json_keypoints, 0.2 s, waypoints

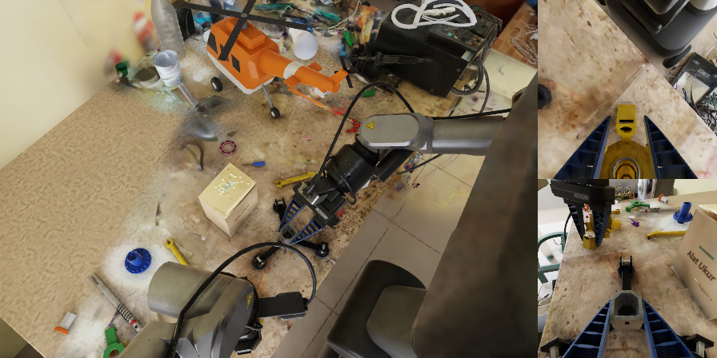R 258 -11 39, 22 84 -50, 97 -25 0, 34. L 225 177 23, -15 -13 -98, -68 73 1, 40. Camera 156 215 733, 27 -40 -88, -82 -57 0
{"right": {"points": [231.8, -111.3, 99.0, 231.9, -3.9, 39.1, 284.1, -17.5, 39.1]}, "left": {"points": [243.0, 192.3, 140.8, 204.4, 198.7, 23.5, 245.4, 155.0, 22.9]}}

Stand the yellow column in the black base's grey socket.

{"right": {"points": [231.4, -112.2, 97.8, 248.2, -9.1, 38.0, 267.6, -14.2, 38.0]}, "left": {"points": [242.8, 190.8, 139.6, 217.8, 182.4, 22.1, 231.4, 167.8, 22.0]}}
